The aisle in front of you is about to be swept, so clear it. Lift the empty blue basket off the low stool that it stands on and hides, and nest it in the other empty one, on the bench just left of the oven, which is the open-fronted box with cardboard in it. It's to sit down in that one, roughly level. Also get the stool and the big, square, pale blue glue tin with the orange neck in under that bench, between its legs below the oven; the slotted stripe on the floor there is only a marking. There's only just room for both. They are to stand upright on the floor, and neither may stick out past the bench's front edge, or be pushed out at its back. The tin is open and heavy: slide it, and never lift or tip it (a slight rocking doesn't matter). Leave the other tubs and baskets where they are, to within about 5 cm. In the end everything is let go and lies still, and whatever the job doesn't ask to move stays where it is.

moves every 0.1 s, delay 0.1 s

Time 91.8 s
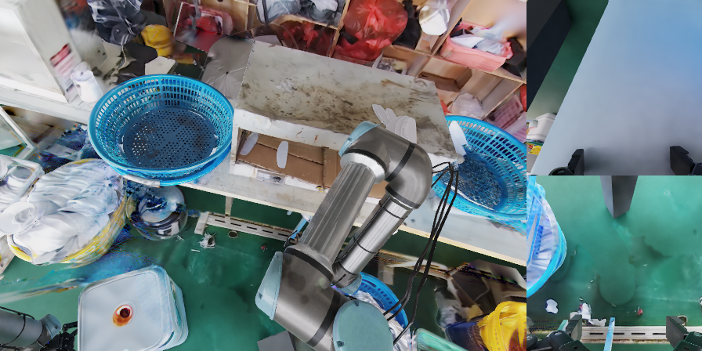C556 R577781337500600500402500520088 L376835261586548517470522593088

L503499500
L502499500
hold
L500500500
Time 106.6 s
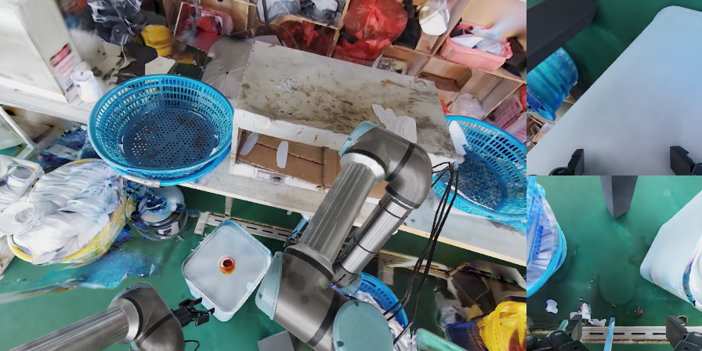C556 R577781337500600500402500520088 L486836296575549545434554551088

L521497514500494496500
L521497515499495496500
L520497515499495496500
L520497515498495496500
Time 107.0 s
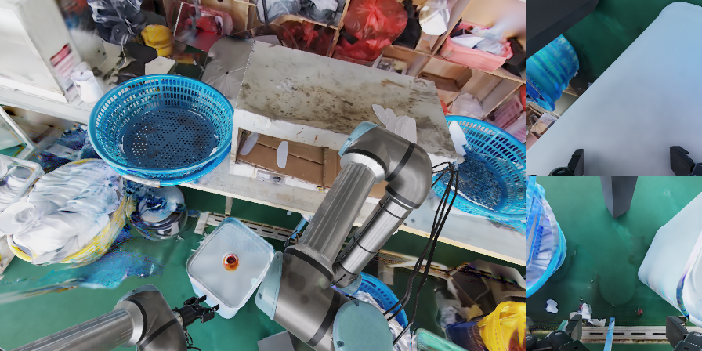C556 R577781337500600500402500520088 L490836298574546548433557549088

L520497515498495496500
L520497515498495496500
L520497516499495497500
L520496516499495497500
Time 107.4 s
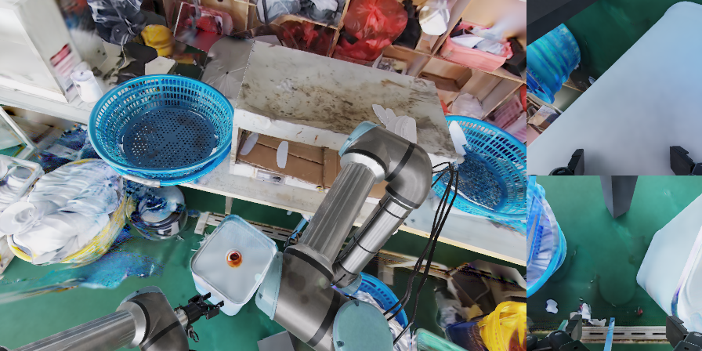C556 R577781337500600500402500520088 L495835302574545551433560545088

L520496516499496497500
L520496517500495497500
L521496518501495498500
L521496518501495498500
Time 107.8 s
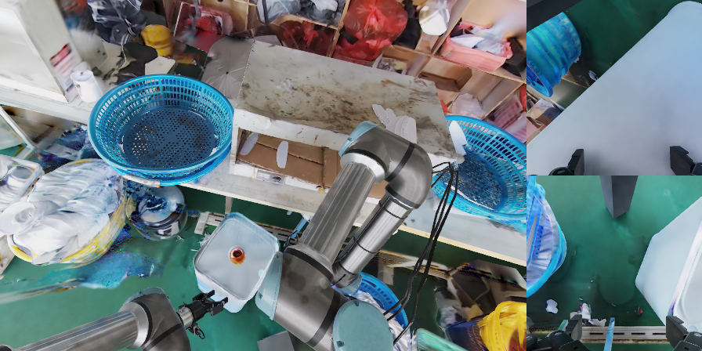C556 R577781337500600500402500520088 L500835305573543553433562542088

L520496518501495499500
L520496518501495499500
L520496518501495499500
L520495518501496498500
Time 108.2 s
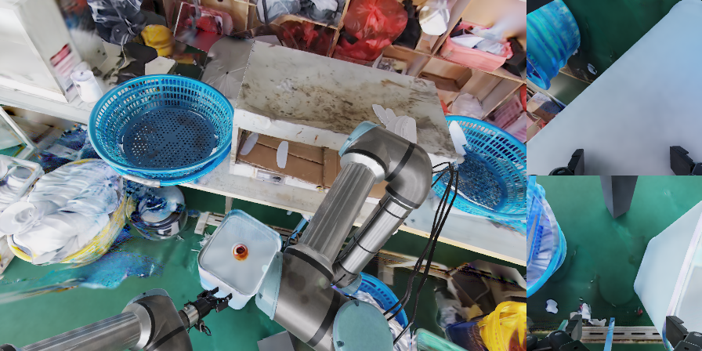C556 R577781337500600500402500520088 L504834309571542556432562539088

L520495518500496498500
L520495518500496498500
L519495518500496499500
L518496518500496499500
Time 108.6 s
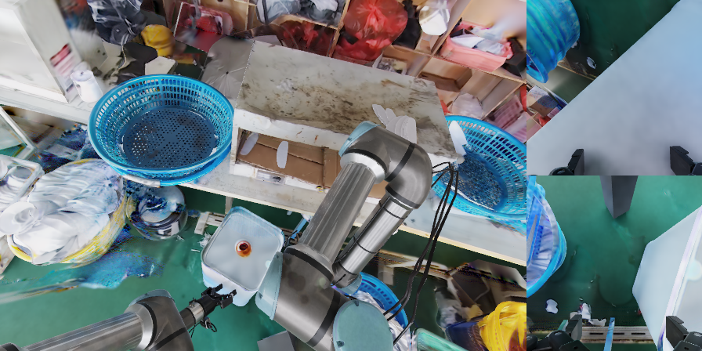C556 R577781337500600500402500520088 L507833312570541559432563537088

L517496517500496499500
L515496515500497499500
L514496514
L513496513500498500500
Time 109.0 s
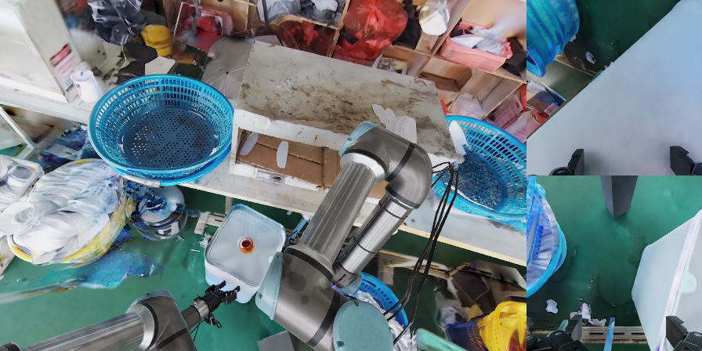C556 R577781337500600500402500520088 L511833316568541561431563535088

L512496512
L511496511500498500500
L510497511
L510497510500498499500
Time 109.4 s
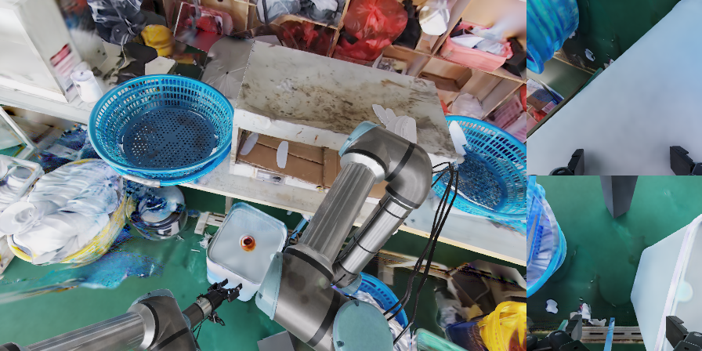C556 R577781337500600500402500520088 L513833318567541562430563534088

L508497509
L508497508
L506498507501498500500
L506498506
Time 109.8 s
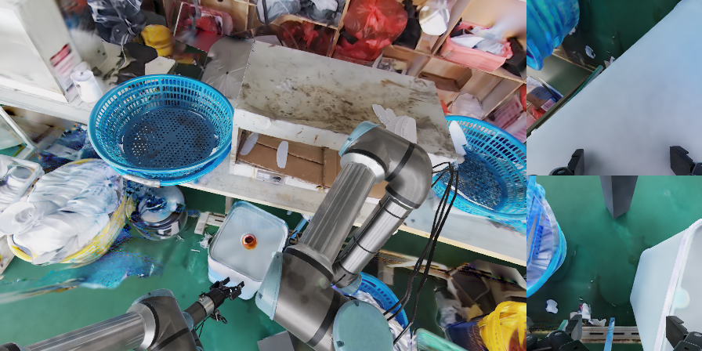C556 R577781337500600500402500520088 L515832320567541562430564533088

L505498505
L504499505
L504499504
L504499504
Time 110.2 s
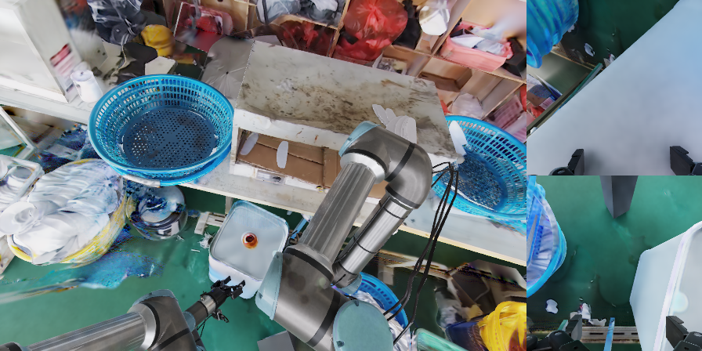C556 R577781337500600500402500520088 L516832321566540563430563533088

L504499504
L504499504
L504499504500499500500
L504499504
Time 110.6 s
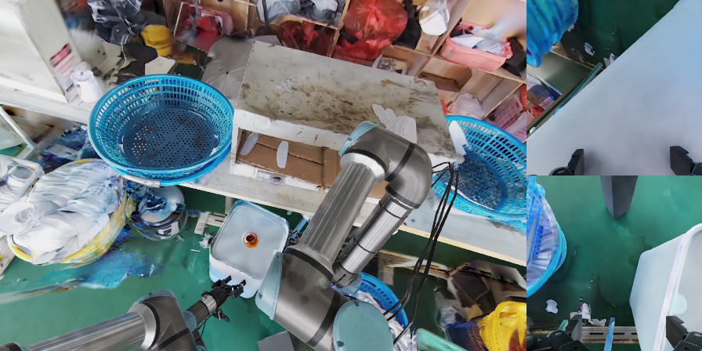C556 R577781337500600500402500520088 L517832322566541564430563532088

L503499505
L503499505
L503498505
L503498504
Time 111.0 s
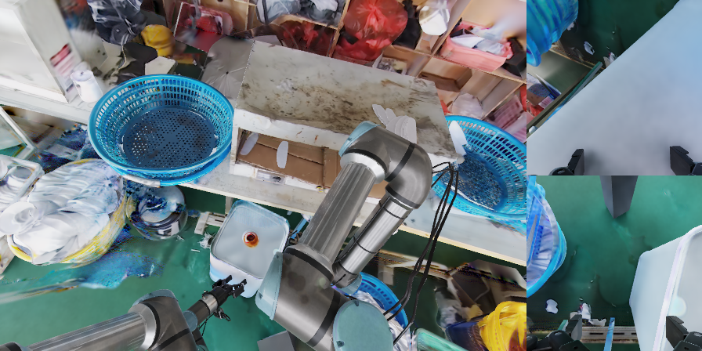C556 R577781337500600500402500520088 L517832322565540564429563532088

L503498504
L503498504
L502498503
L502498503
L502498503
L500500500
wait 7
L484513497499501504500
L444542488497503515500
L393578470493506527500
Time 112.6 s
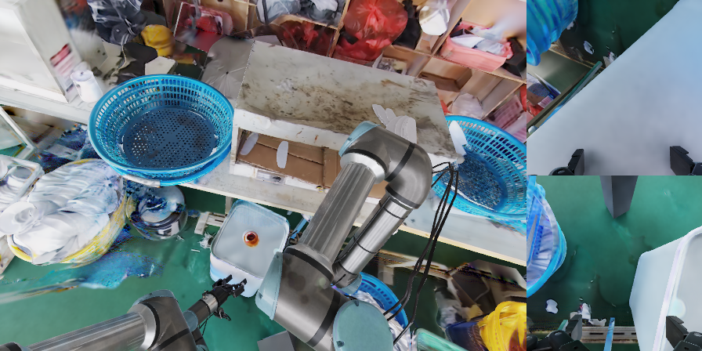C556 R577781337500600500402500520088 L517832323565541564429563532088

L400573471494505525500
L369591449490508530500
L400568457491506522500
L389572442489507523500
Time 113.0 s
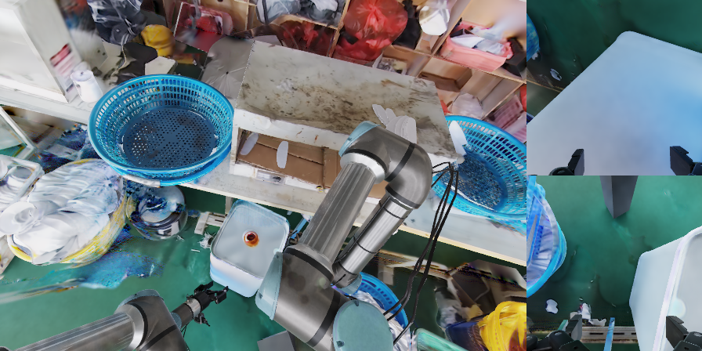C556 R577781337500600500402500520088 L489852315556559558418546533088

L418552454491506517500
L428545455491505515500
L451530468494504510500
L469519478496502506500
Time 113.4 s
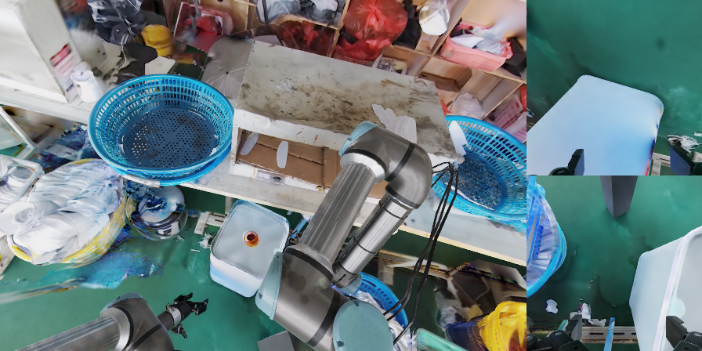C556 R577781337500600500402500520088 L471864305550570551413537533088

L483511487498502503500
L491506493
L496503497
L498501499
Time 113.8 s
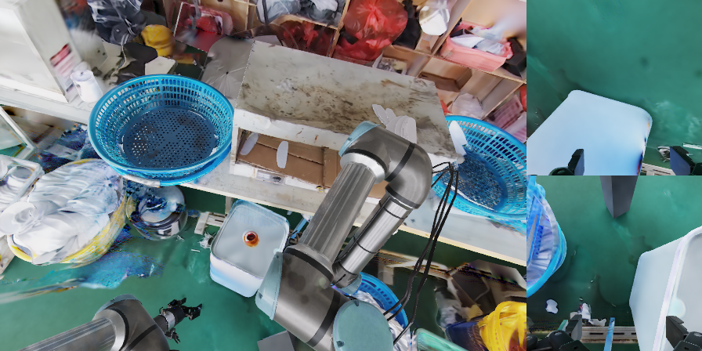C556 R577781337500600500402500520088 L465867301548573549413535534088

hold
hold
hold
hold
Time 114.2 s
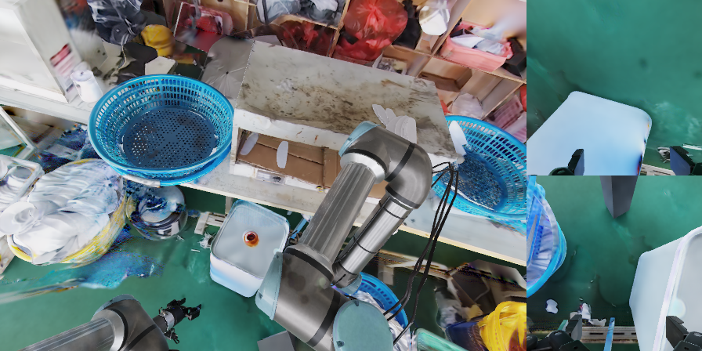C556 R577781337500600500402500520088 L464868300548573548413535535088

hold
R496501500
R486502499
R471505498499501500500
R452508494
R434511489498501500500
R419514481497501500500
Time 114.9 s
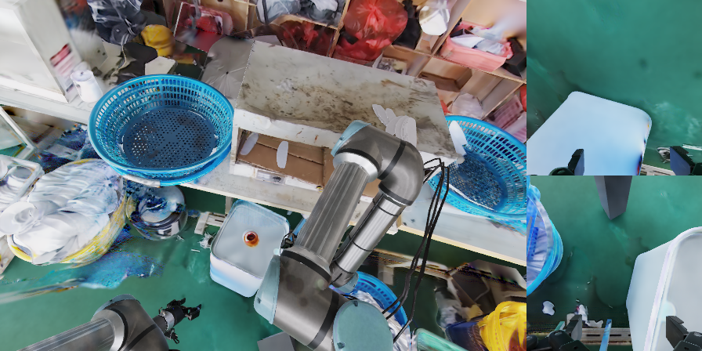C556 R569782336500600500402500520088 L464868300548573548413535534088

R407516471497502500500
R399517460496502499500
R397518448496502499500
R399519437496502498500
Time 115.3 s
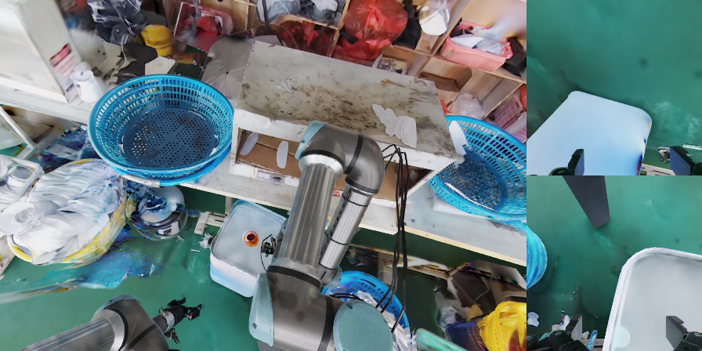C556 R549785331500600497402501521088 L465867301548573548413535534088

R405519427497502497500
R414519420497502496500
R426518416498502496500
R439516416498501496500
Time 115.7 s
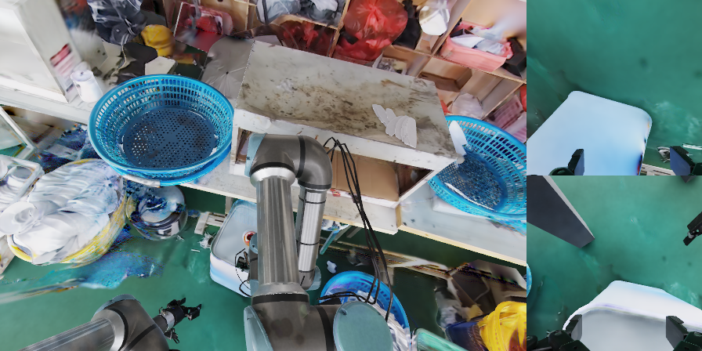C556 R526790315502600494403503523088 L465867301548573548413535534088

R452514420499501496500
R464512428499501496500
R474510440500501496500
R483507455500501497500
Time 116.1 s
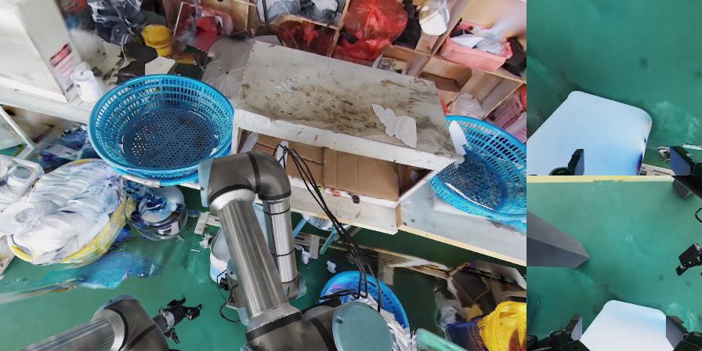C556 R513793296505600493403507524088 L465867301548573548413535534088

R490505471
R495503483
R498502491
R499501496
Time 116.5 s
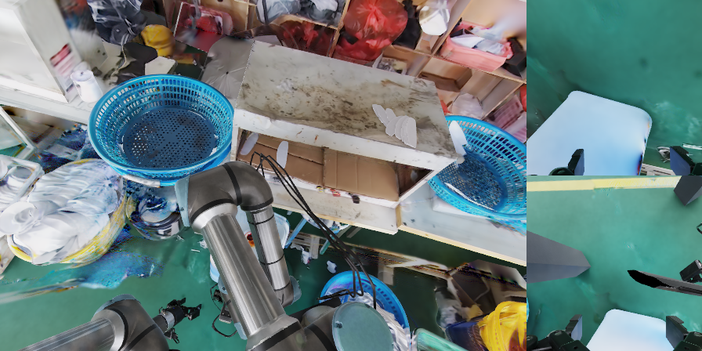C556 R509794287507599492403509524088 L465867301548573548413535534088

hold
hold
hold
R500504503
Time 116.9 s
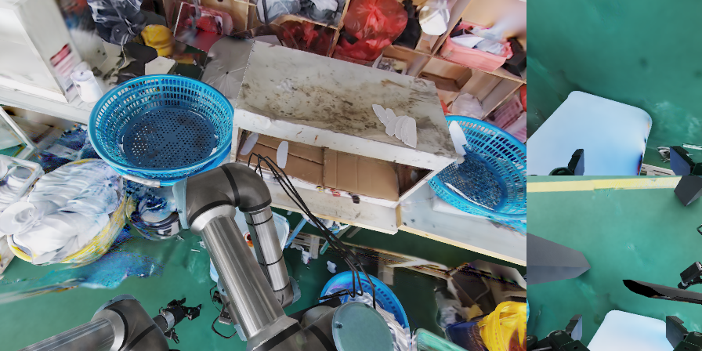C556 R509795286507599493403509524088 L465867301548573548413535534088

R501515509503500498500
R502531519507500496500
R502549530512500494500
R502566540517500492500
R502579549522501491500
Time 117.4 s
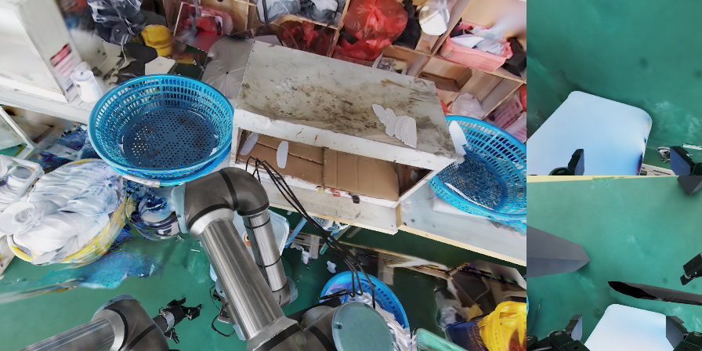C556 R510801290510599498404510525088 L465867301548573548413535534088

R501588555527502490500
R500591557530503491500
R499589556533504491500
R499583552534504493500
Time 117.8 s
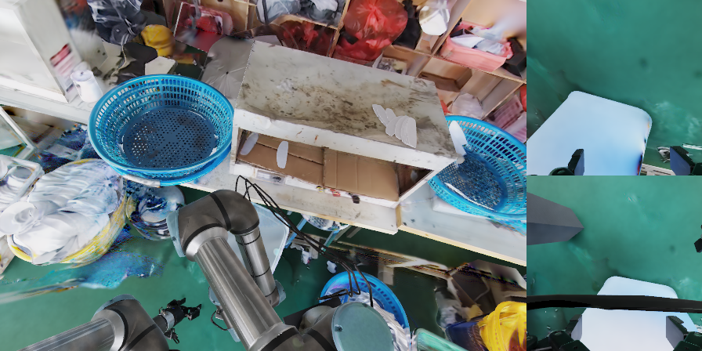C556 R510824305519596521405513529088 L465867301548573548413535534088

R499574546534505495500
R500564539533505497500
R500552531531505498500
R501541524527505500500
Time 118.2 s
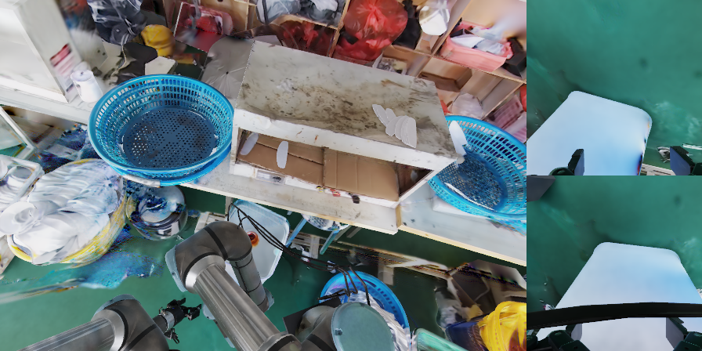C556 R510840315524587543407509535088 L464867301548573548413535534088

R502530517522504500500
R502520512516503501500
R502512507511502501500
R501506504506501500500
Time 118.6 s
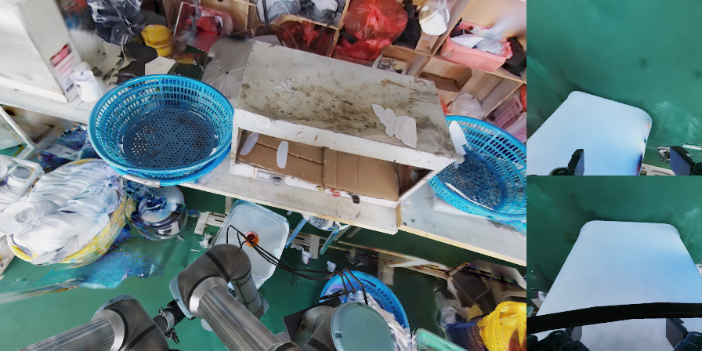C556 R510848320526577558408502539088 L464868301548573548413535534088

R500503502503501500500
hold
hold
hold
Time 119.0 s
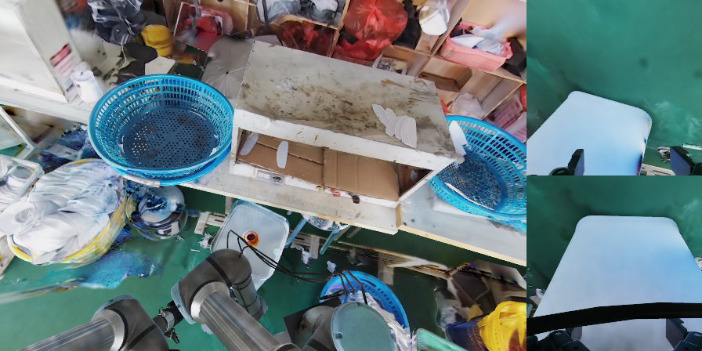C556 R510850320526575561408500540088 L464868301548573548413535534088

hold
hold
hold
R503498505
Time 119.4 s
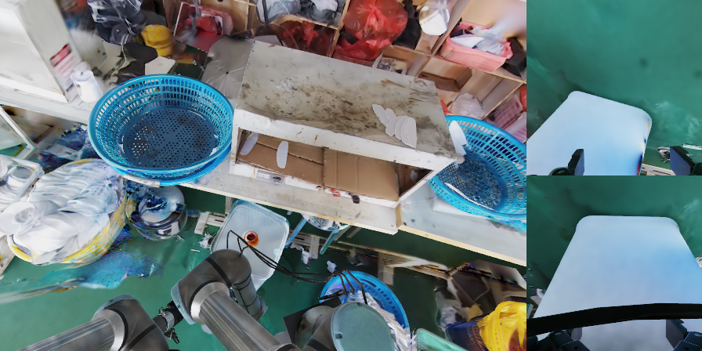C556 R510850320527575561408500540088 L464868301548573548413535534088

R506498511
R508497517
R508497517
R508498515
R508498513501499500500
